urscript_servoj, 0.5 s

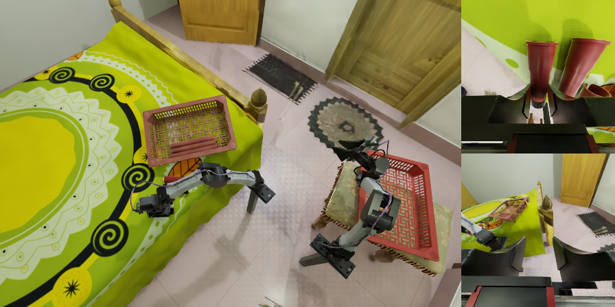R joints 22 108 64 66 -66 29, 358 68 264, 2 99 15, 98 1 -17, 61. L joints 153 139 115 -45 4 8, -463 491 16, -29 22 -93, 59 81 1, 34. Camera -429 23 1220, 34 35 -87, 72 -70 0
servoj([0.3810, 1.8900, 1.1094, 1.1493, -1.1452, 0.5148]) # right
rq_move(77) # right
servoj([2.6762, 2.4215, 2.0055, -0.7886, 0.0650, 0.1452]) # left
rq_move(154) # left

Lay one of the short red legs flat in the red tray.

rq_move(74) # right
servoj([2.6790, 2.3284, 2.0723, -0.9603, 0.1005, 0.1724]) # left
rq_move(255) # left
